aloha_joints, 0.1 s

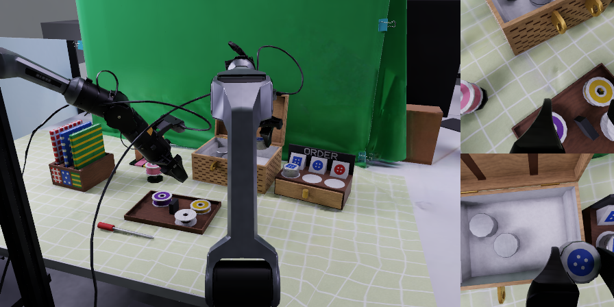R joints 20 125 -114 -15 63 33, 516 -178 138, 41 -10 -90, -18 -98 3, 42. L joints -44 108 -70 14 24 -21, 354 -9 93, 47 -32 -82, -56 -83 0, 63. Camera -370 -413 490, 87 31 -39, 34 -94 0
[-0.765, 1.878, -1.216, 0.252, 0.411, -0.363, 0.63, 0.341, 2.176, -1.990, -0.261, 1.091, 0.579, 0.43]

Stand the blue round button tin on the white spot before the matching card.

[-0.852, 1.924, -1.282, 0.290, 0.442, -0.416, 0.64, 0.259, 2.072, -1.879, -0.210, 1.004, 0.474, 0.00]
